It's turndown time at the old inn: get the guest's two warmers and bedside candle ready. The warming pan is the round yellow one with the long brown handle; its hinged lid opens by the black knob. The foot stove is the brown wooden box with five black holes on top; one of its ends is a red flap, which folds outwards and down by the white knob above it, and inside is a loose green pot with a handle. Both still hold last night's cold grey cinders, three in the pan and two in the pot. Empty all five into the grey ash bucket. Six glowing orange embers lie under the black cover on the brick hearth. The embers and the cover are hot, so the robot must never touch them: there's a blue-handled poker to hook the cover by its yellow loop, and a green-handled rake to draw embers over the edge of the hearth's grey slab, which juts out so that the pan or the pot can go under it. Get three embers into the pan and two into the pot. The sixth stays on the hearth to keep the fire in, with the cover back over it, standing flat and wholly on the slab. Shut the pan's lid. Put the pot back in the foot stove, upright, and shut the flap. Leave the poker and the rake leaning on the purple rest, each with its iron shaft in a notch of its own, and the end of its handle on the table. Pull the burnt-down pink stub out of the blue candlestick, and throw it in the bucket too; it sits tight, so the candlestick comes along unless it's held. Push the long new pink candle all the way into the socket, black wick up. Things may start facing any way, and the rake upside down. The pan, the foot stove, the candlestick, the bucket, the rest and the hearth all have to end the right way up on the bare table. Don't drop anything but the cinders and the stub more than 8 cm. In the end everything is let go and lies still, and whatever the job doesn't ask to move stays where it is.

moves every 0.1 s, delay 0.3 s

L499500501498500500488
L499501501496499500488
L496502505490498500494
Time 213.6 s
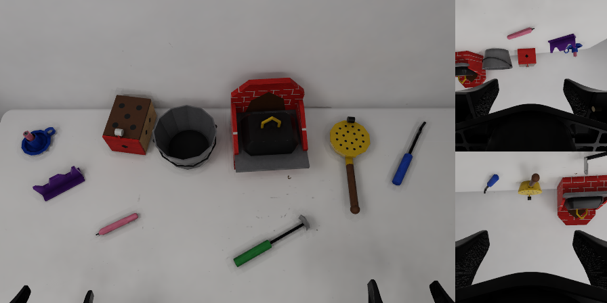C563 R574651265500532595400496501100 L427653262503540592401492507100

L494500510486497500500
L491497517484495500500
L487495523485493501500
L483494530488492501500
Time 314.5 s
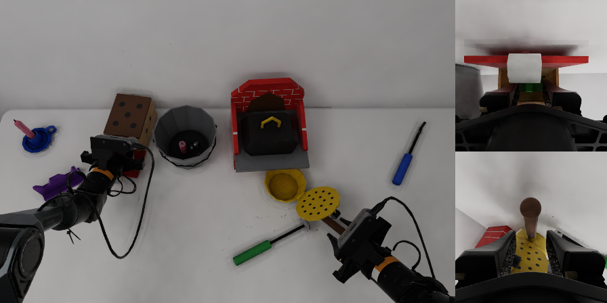C563 R557677295471568567439540432035 L435684352512548587401499514033

L503499503
L503498503
L503498503500501500466
L503498503500501500466
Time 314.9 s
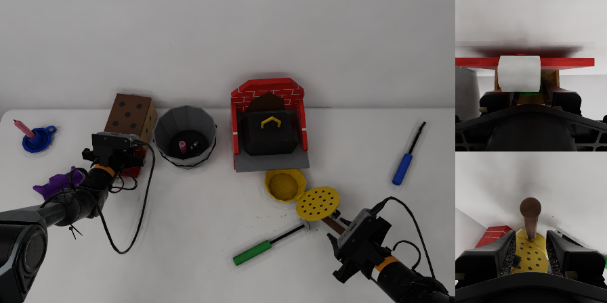C563 R557677295471568567439540432035 L435685353512548587401499514033

L503498502500501500481
L501499501499500500490
L500499501500500500490
L500500501500500500490
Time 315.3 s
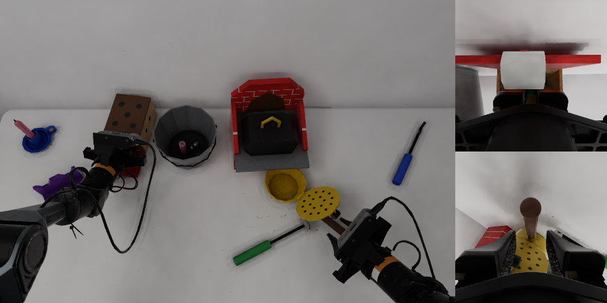C563 R557677295471568567439540432035 L435684354513548587401499515011

L500499499
L500498498
L499496490
L497495482
L496493471
L494492465
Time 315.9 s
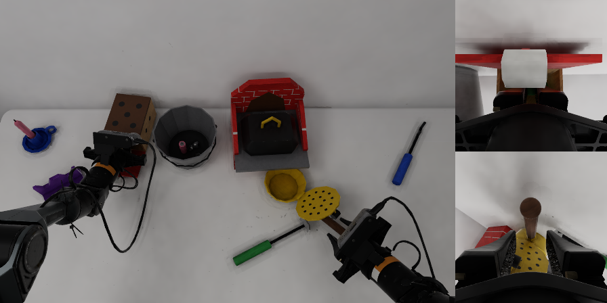C563 R557677295471568567439540432035 L435684354513548587401499515011

L493491462
L493489462
L493486464
L494484469503500501490
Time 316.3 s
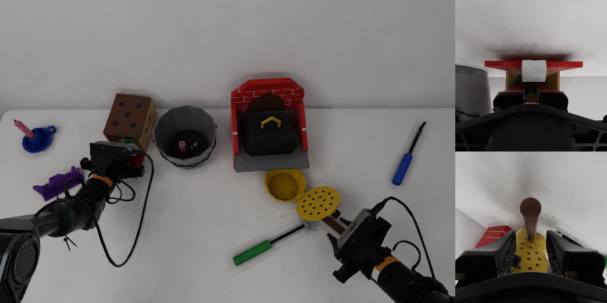C563 R557677295471568567439540432035 L435684343513551585401500515011

L495482477504500501490
L495481483505500500490
L495482486505500500490
L496483488505500500490
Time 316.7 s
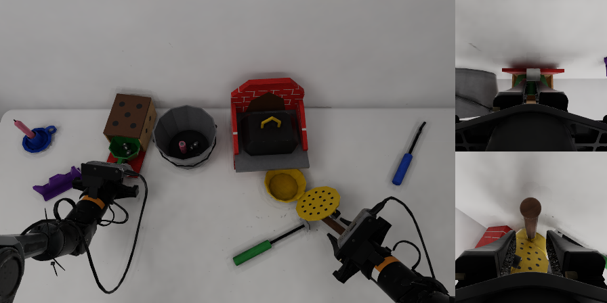C563 R557677295471568567439540432035 L434682332513553584401500515011

L497484490504500500490
L497485492504500500490
L497486493504500500490
L497487493504500501490
